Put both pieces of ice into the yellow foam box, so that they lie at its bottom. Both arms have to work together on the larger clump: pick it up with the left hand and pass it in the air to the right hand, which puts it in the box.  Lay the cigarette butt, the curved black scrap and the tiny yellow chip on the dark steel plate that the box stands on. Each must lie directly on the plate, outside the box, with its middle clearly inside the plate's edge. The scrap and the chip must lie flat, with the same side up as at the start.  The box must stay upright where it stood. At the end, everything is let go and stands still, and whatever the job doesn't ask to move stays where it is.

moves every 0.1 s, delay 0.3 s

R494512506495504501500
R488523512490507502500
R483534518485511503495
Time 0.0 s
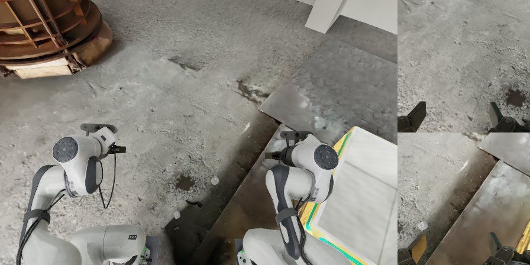C556 R591710366504587549600497498088e569664215 L410708372500586551600502497087e424666219

R479539523482513504495
R477538527480514505492
R477536530480515506500
R477536531479516506493
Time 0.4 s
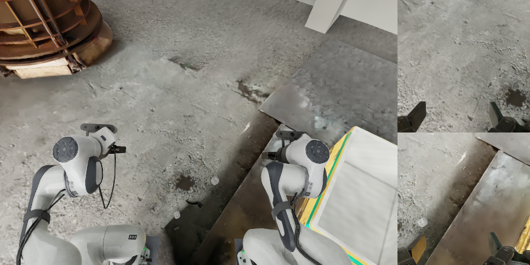C556 R588717367505591541600497492086e569659221 L410708372500586551600502497087e424666219

R478536530478516506500
R478536528478516506494
R478535527478516506500
R478535527484516505493
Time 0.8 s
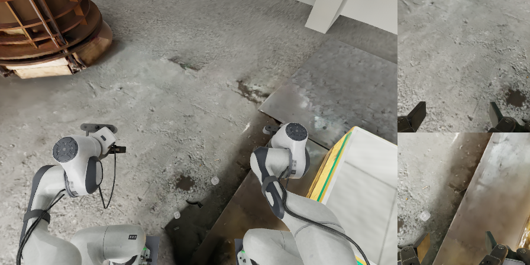C556 R582730374505597522598499479078e569645240 L410708372500586551600502497087e424666219

R478535528490516504500
R477535526494516503500
R477534526497515503500
R477534526499515502500
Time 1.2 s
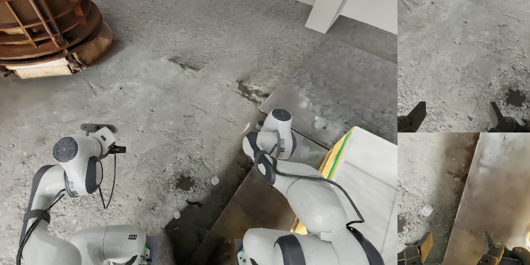C556 R577742381502600503594499466071e570637263 L410708372500586551600502497087e424666219

R477534526500515502500
R477535527500515502493
R478536527500514502493
R478536528500514501493
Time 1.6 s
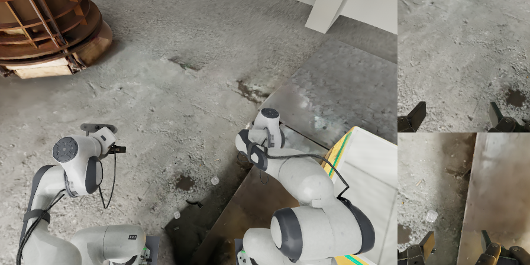C556 R571754387501600499589498454069e571636278 L410708372500586551600502497087e424666219

R479537529500514501500
R479538529500514500500
R481538529500513499500
R481538529500513499492
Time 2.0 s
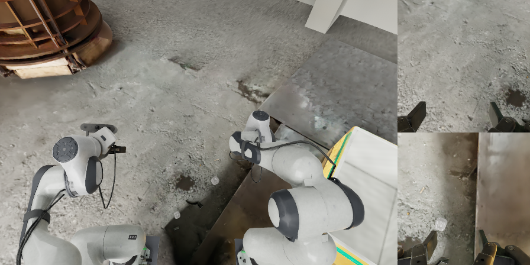C556 R564765394500600499582500442062e572637290 L410708372500586551600502497087e424666219

R480539529501513499492
R479538529501513499492
R478539529501513498500
R478539529500514498500
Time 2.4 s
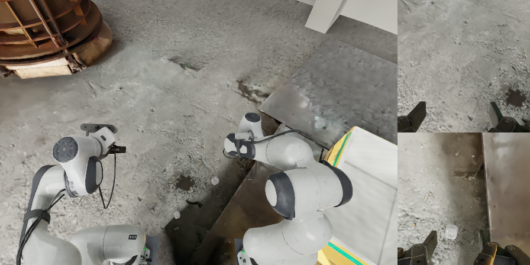C556 R559777400499600499573500432058e573640304 L410708372500586551600502497087e424666219

R479539530500514498500
R480539530501514499492
R481540531501514498492
R481540530501513498492
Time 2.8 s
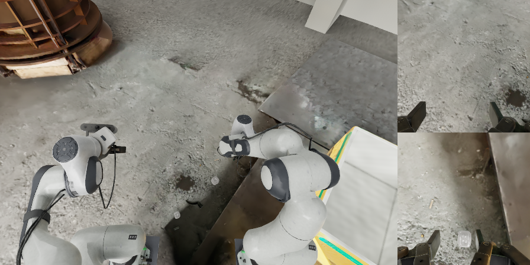C556 R552788407499600499563500423054e573646317 L410708372500586551600502497087e424666219

R481540530501513498495
R480540530501513498500
R481540530501514498500
R482542529501513498500
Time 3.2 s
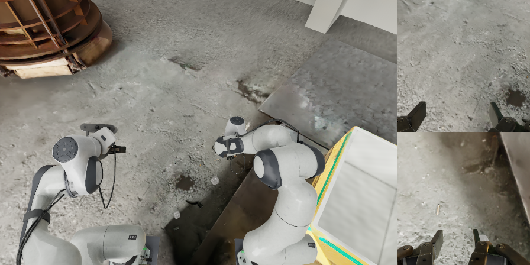C556 R547800414498600498552500415046e571654329 L410708372500586551600502497087e424666219

R484543528502513498500
R485544526502513498500
R489543521502509498500
R492540517501506498500
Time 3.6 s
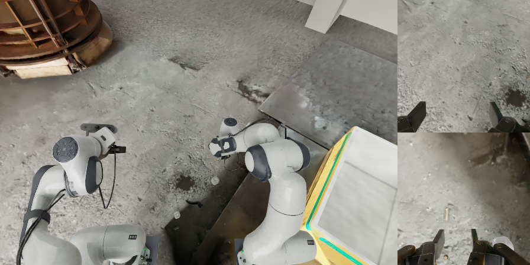C556 R541812420498600498541499409041e568664339 L410708372500586551600502497087e424666219

R495534513501503498500
R497527512
R498521510
R498516509
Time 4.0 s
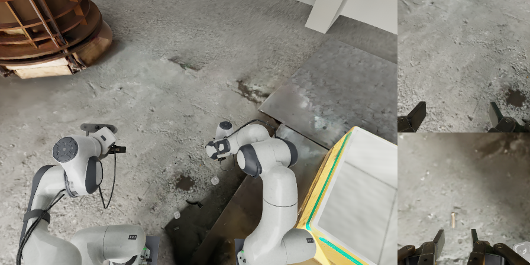C556 R538825424499600498533499406041e564674346 L410708372500586551600502497087e424666219

R498512507
R499510506
R499507506
R499507505
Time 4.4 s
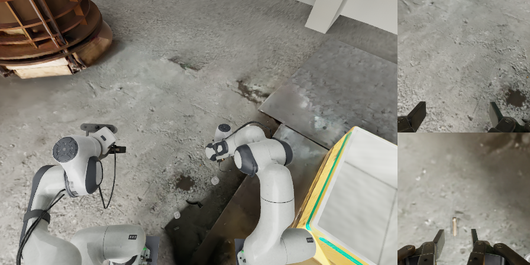C556 R538832425499600498533498406041e563680349 L410708372500586551600502497087e424666219

R499507505
R499508505
R499507505
R499504505
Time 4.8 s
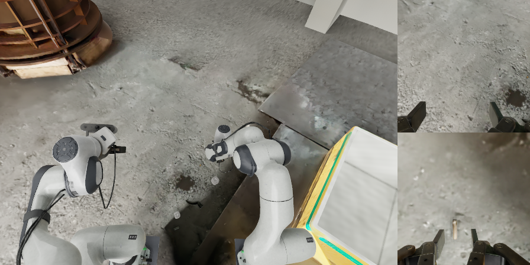C556 R538835426499600498533498406041e562682350 L410708372500586551600502497087e424666219

R500502505
R500500505
R500499505
R499499505
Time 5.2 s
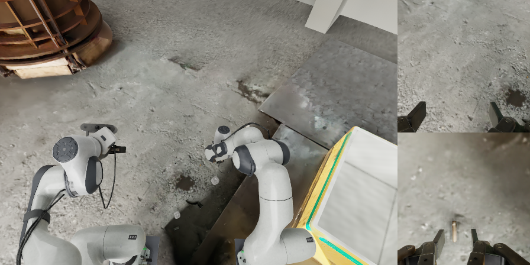C556 R538837425499600498533498406041e562684351 L410708372500586551600502497087e424666219

R499500504
R499500502
hold
hold
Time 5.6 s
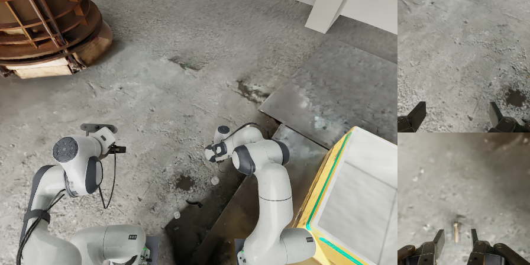C556 R538837426499600499532499405041e562684351 L410708372500586551600502497087e424666219

R502501500
R502501500
hold
hold
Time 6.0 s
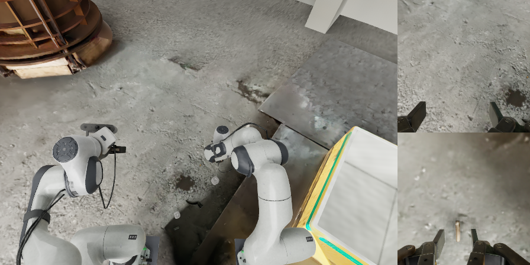C556 R537837427500600499532499405041e561684351 L410708372500586551600502497087e424666219

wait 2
R500502500
R500505500
R500508500
R501509500
R501507501
R501504501
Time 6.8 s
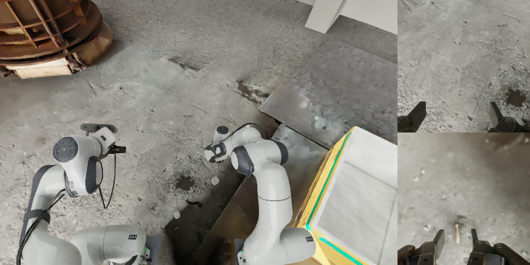C556 R538837427500600499532499405041e561685351 L410708372500586551600502497087e424666219

R501502501
hold
hold
hold
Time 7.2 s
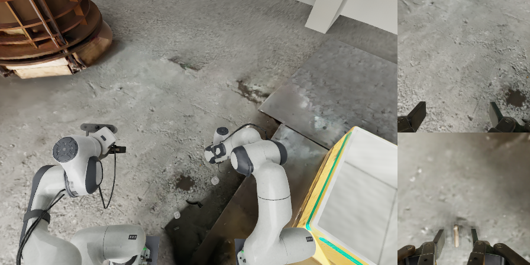C556 R538839427500600499532499405041e561686351 L410708372500586551600502497087e424666219

R500500500500500501460
R500500500500500501460
R500500500500500501460
R500500500500500500475
R500500500500500500490
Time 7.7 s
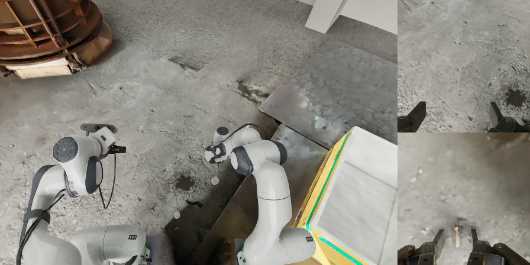C556 R538839427500600500532500405033e561686351 L410708372500586551600502497087e424666219

hold
hold
R500500499500500500495
R500501499500500500494
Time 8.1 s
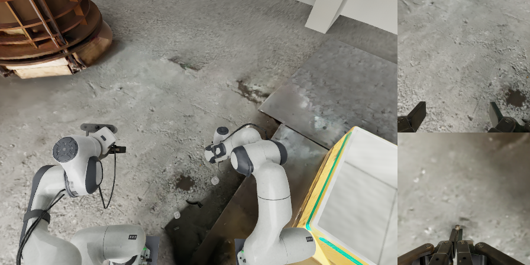C556 R538839428500600500532500405005e561686351 L410708372500586551600502497087e424666219

R500501499500500500494
R500486499
R500472499
R503458497
R506447493
R514447483498492499493
R522452474497483499493
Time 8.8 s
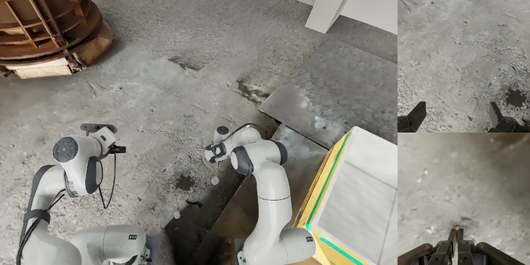C556 R537837429500600501532501405007e561685351 L410708372500586551600502497087e424666219

R528463468497475500493
R530473466497472500493
R533481464498471501493
R533485464499470501493
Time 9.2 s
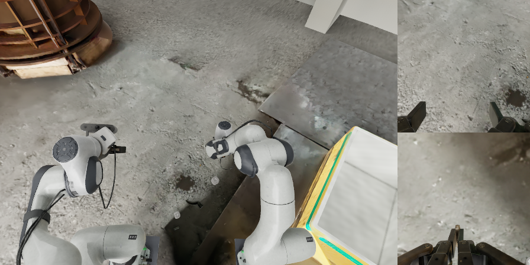C556 R540825429501600502539502408007e563676347 L410708372500586551600502497087e424666219

R531487465500470501493
R530488466500470501493
R529487467500470501493
R529487468500469501493
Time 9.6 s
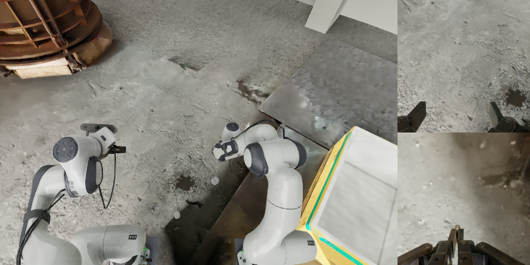C556 R550822421501600501563500422007e570669343 L410708372500586551600502497087e424666219

R529487468500469501493
R529487469500470501493
R529487469500470501493
R529487469501470501493
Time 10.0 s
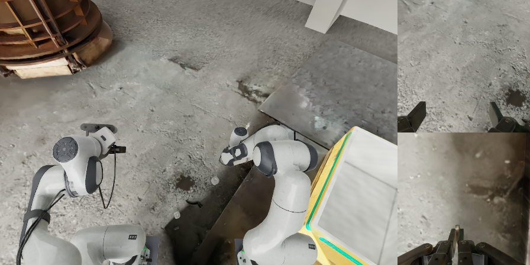C556 R560821413501600501583500444007e577666340 L410708372500586551600502497087e424666219

R529487469501470501493
R529487469501470501493
R529487469501470501493
R529487470501470501493
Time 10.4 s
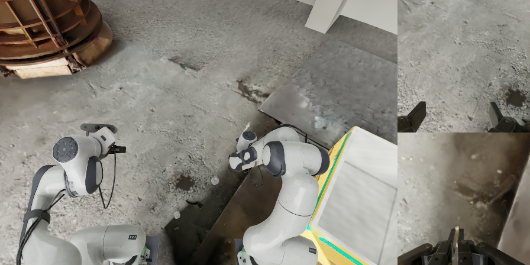C556 R569821406500600501595500470007e584663337 L410708372500586551600502497087e424666219

R529487470501470500493
R530487470501470500493
R529487470501470500493
R529487471501469500493
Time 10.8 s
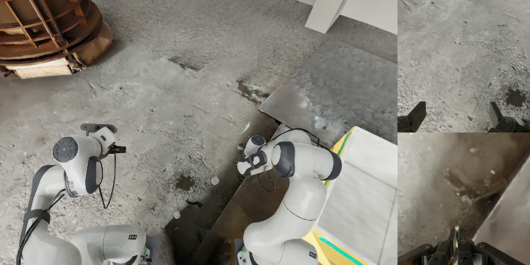C556 R578821399500600501600501498007e591660333 L410708372500586551600502497087e424666219

R528489471501469500493
R528491472501470500493
R524500474501473500493
R520506477501477500493
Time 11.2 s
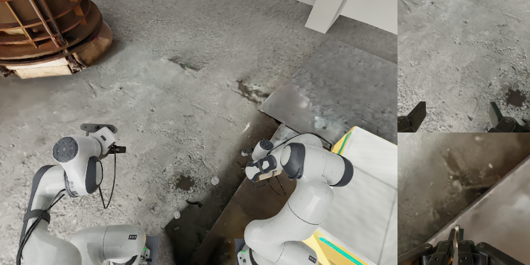C556 R587820392499600501596500528007e597658329 L410708372500586551600502497087e424666219

R513507483501483500493
R506512488500489501493
R502514493500493501493
R500515496500496501493
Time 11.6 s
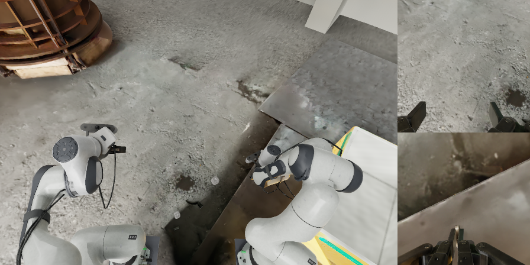C556 R595821385499600501586500550007e602658327 L410708372500586551600502497087e424666219

R500515499501497500493
R500512501501497500493
R500510503
R500509503
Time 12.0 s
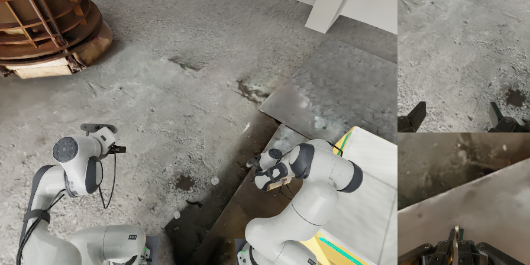C556 R596825382498600501584501555007e604660328 L410708372500586551600502497087e424666219

R500508504
R500509503
R500506503
R500504503
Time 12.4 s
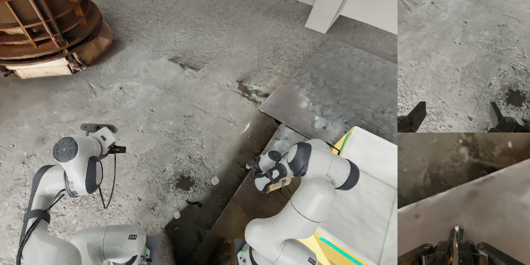C556 R596829382498600501583501556007e604663331 L410708372500586551600502497087e424666219

R500501503
R500499503
R500498503
R500498502
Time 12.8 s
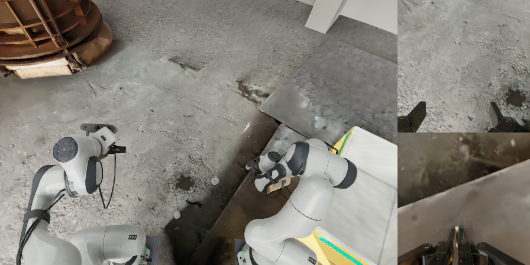C556 R596831382498600501582501557007e604665333 L410708372500586551600502497087e424666219

R500499502
hold
hold
hold
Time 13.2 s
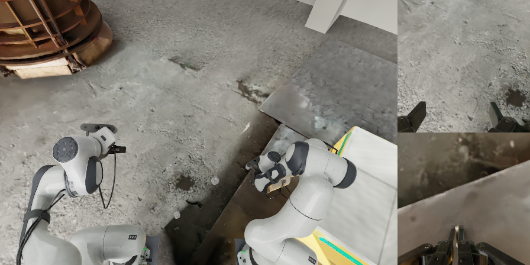C556 R596831383498600502582501557007e603665333 L410708372500586551600502497087e424666219

hold
hold
R501498499500500500521
R500498499500500500521
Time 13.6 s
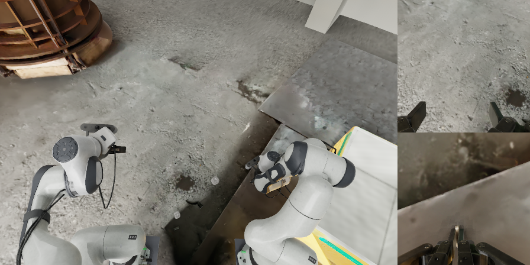C556 R596831383498600502582500557007e603665333 L410708372500586551600502497087e424666219

R499484499500500500521
R498470499500500500512
R489460494
R482455485
